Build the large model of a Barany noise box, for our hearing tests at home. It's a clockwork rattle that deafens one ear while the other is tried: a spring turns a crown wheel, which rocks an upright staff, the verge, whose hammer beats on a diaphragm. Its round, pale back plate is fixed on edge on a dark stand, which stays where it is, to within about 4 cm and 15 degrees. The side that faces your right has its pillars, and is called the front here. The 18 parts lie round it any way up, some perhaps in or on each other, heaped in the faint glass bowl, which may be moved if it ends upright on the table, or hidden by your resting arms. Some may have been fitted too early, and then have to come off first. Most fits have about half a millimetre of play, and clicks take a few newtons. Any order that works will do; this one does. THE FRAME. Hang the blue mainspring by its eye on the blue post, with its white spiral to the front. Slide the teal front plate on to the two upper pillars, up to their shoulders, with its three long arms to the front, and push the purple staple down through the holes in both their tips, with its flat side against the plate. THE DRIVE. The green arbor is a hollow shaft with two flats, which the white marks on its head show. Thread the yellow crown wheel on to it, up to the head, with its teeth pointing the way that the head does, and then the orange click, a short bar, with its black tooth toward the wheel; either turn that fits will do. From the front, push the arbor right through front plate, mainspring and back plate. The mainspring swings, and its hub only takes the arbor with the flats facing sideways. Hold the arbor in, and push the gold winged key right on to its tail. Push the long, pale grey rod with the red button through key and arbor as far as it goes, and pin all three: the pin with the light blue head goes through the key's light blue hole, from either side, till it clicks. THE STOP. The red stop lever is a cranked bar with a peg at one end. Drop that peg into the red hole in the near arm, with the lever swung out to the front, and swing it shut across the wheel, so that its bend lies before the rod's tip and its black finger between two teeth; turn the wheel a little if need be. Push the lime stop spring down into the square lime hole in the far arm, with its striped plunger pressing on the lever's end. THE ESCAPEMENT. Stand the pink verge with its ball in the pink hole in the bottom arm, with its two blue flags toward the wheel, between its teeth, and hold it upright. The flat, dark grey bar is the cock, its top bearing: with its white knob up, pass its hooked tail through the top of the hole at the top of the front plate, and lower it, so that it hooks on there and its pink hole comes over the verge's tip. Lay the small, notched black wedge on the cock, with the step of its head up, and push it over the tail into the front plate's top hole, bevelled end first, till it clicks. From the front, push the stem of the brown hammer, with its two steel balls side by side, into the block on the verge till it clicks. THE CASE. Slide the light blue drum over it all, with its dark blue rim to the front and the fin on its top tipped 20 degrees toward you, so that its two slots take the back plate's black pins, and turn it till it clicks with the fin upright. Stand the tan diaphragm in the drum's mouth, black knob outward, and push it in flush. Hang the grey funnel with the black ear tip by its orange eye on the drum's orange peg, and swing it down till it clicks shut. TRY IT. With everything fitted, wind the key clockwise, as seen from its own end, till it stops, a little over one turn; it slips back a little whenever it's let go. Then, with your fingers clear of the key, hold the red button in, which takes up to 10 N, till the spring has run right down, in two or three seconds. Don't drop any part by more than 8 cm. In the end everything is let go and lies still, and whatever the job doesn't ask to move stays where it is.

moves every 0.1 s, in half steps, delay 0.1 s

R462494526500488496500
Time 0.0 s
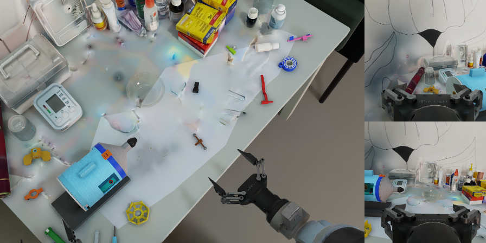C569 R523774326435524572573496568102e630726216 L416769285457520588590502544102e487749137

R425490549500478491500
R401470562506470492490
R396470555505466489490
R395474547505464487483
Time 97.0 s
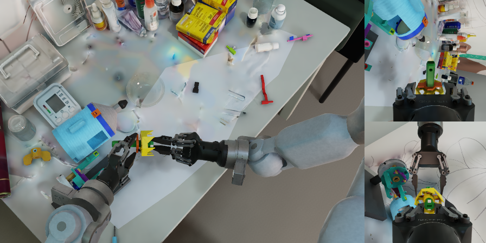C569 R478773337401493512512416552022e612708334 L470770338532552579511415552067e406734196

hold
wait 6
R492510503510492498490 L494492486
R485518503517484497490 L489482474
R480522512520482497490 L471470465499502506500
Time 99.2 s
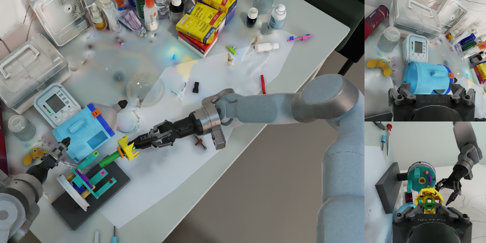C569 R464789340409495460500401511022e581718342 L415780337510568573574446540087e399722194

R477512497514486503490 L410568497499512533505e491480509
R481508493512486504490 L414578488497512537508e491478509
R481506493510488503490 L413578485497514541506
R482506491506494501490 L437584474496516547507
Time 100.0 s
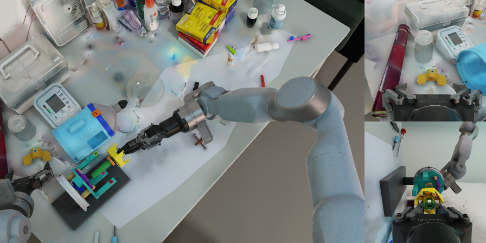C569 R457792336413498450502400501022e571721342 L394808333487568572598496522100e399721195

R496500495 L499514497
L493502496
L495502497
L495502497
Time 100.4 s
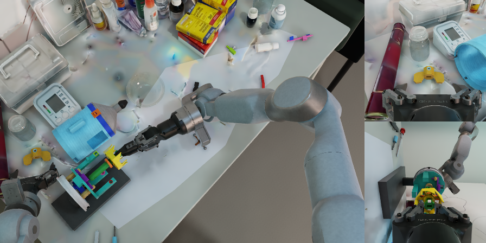C569 R456792335414498450502400501022e569720342 L395811334486568572598499520100e400723197

L495500497
L496500498
hold
hold
hold
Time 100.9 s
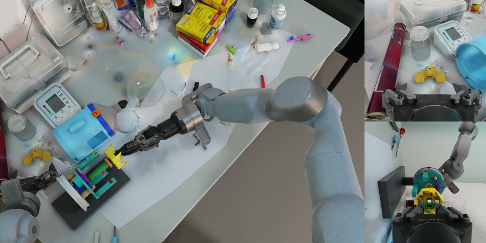C569 R456792335413498450502400501022e569720342 L394811333486568572598499520100e400723197

R497498496499500497490
R492498494496500495490
R493496492
R495500493
R495498493
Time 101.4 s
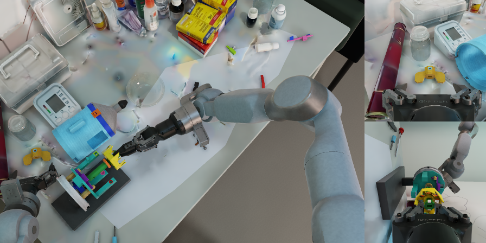C569 R454791334413498450500400503022e569720342 L394811333485568572598499520100e400723197

R495498493
R494498495e487492504
R492498494e485490503
R496502494
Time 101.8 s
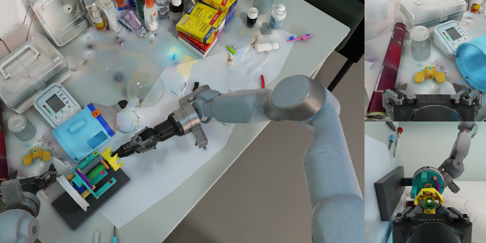C569 R453791333413498450500400503022e568719343 L394811333485568572598499520100e400723197

R497500496
hold
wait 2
R496500495
R489500490
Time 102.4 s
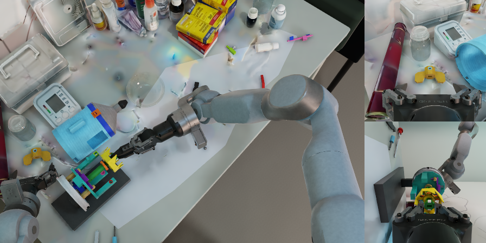C569 R453791333413498450500400503022e567719343 L394811333485568572598499520100e400723197

R488500487
R490500488
R491500491
R491500491
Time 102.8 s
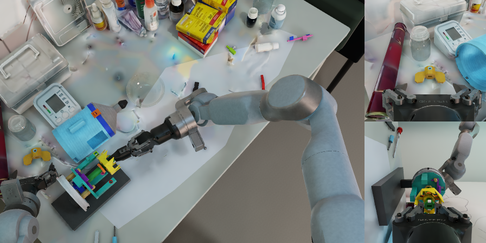C569 R451791331413498450500400503022e566719343 L394811333485568572598499520100e400723197

R491500491
R492500489e487492503
R490500488e485490503
R488500487
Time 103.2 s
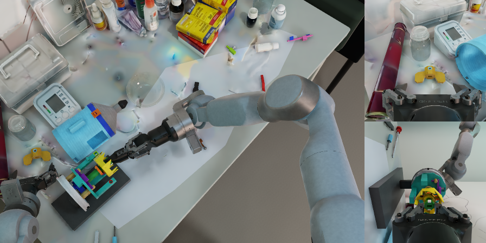C569 R449791329413498450500400503022e565718343 L394811333485568572598499520100e400723197

R493500492
R498500495
hold
hold
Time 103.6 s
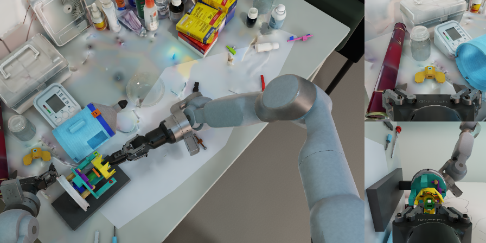C569 R448791328413498450500400503022e563718343 L394811333485568572598499520100e400723197

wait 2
R497500496
R494500495
R493500492
R491500491
R487500486
R485500486
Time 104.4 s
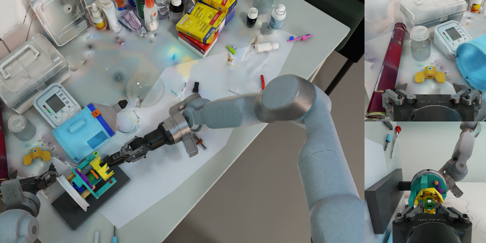C569 R446791326413498450500400503022e563718343 L394811333485568572598499520100e400723197

R486500484
R491500491
R491500491
R489500490e486496502
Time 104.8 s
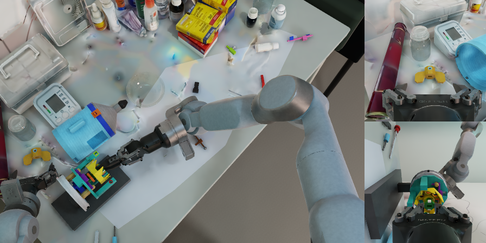C569 R444791325413498450500400503022e561718343 L394811333485568572598499520100e400723197

R488500487e484494501
R488500487
R493500492
R497500496
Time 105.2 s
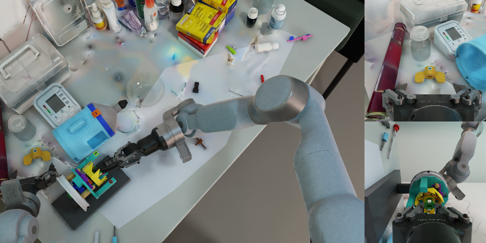C569 R443791323413498450500400503022e560717343 L394811333485568572598499520100e400723197

hold
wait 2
R499500497500500500514
R499500497500500500509
R500500500500500500508
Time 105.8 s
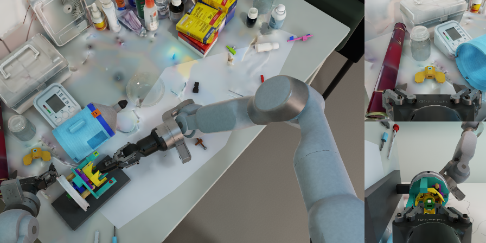C569 R442791322413498450500400503029e560717343 L394811333485568572598499520100e400723197

hold
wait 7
R506500505
R514500512
R517500515500500500491
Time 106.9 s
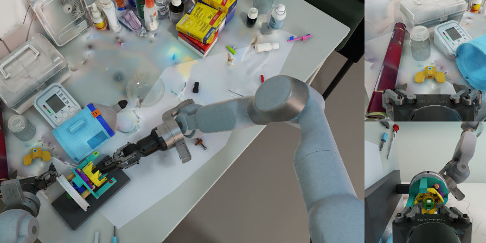C569 R443791323413498450501400503030e560717343 L394811333485568572598499520100e400723197

R515502514500500500491
R508500506500500500486
R504502502501500498491
R497500496501500498493
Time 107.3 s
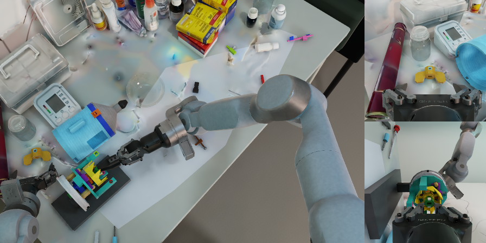C569 R445791325413498450501400503021e561717343 L394811333485568572598499520100e400723197

R495500493500500500493
R492502489500500500493
R488502487
R492500489
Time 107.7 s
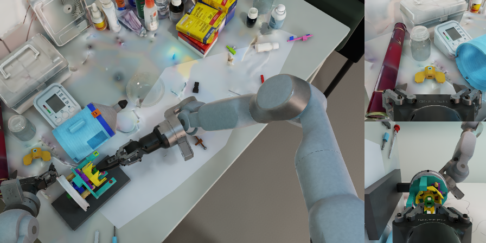C569 R443791324413499450500400503021e560717343 L394811333485568572598499520100e400723197

R492500489
R490500488
R492500489
R496500494
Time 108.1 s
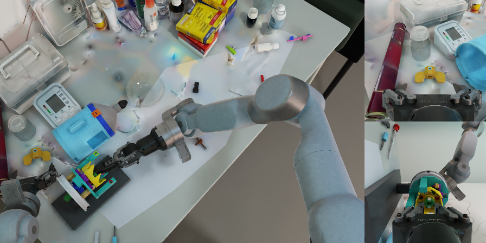C569 R442791322413499450500400502021e560717343 L394811333485568572598499520100e400723197

hold
hold
hold
hold
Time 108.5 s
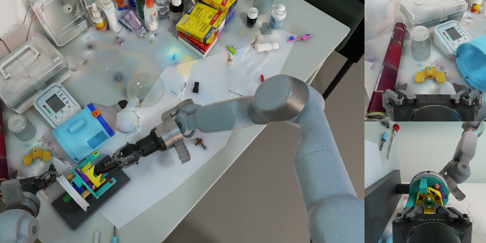C569 R442791322413499450500400503021e559717343 L394811333485568572598499520100e400723197

hold
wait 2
L497510514
L496518525
L499520529
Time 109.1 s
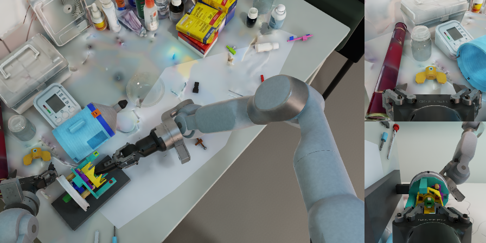C569 R442791322413499450500400503021e559717343 L394812336485568572598499521100e400723199

R501500498 L498514517
L496512512
R499500497 L498512513
L500512513
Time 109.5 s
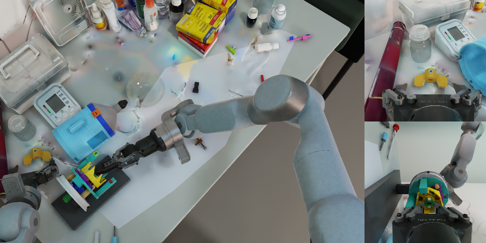C569 R442791322413499450500400503021e559717343 L393815339485568572598499521100e401725203

L498512513
L500508509
L501508507
L502508510
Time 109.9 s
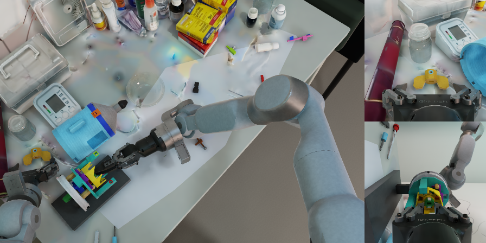C569 R442791322413499450500400503021e559717343 L393817340485568572598499521100e402726205

L502508510
L502504505500500500460
Re490494502 L501502503500500500460
Re490494502 L503500504500502500460
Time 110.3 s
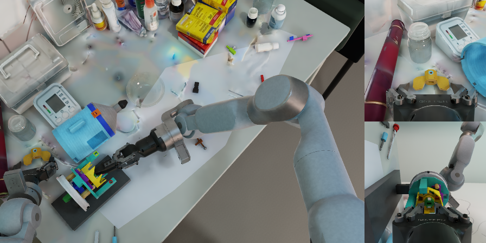C569 R442791322413498451500400503021e559717343 L393818341485568572598499521077e402727206

L503500504500502500460
L504500502500500500460
L504500502500500500460
L504500502
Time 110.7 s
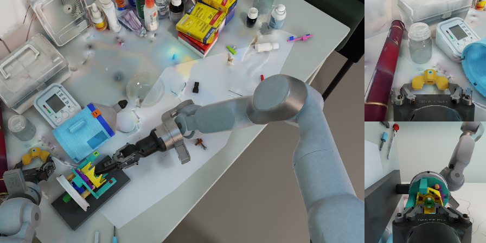C569 R442791322413499450500400503021e559717343 L392818341485568572598500521077e402727206

L504500500
hold
hold
hold
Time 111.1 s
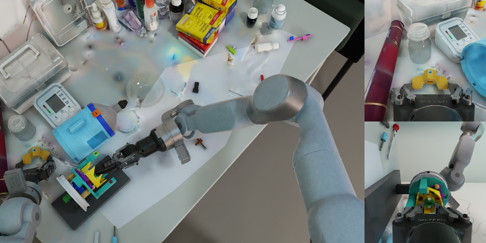C569 R442791322413499450500400503021e559717343 L393818341485568572598500520077e402726206

hold
L500494500
L500486500
L497472501
L494462504
L483452507505506516490
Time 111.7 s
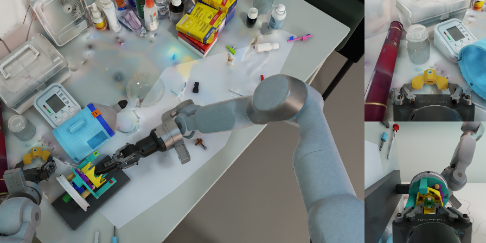C569 R442791322413499450500400503021e559717343 L393814341486568572598499520077e401725205

L471448508510514530490
L483456485512520542490
L499464466513522549490
L522474444511524548490
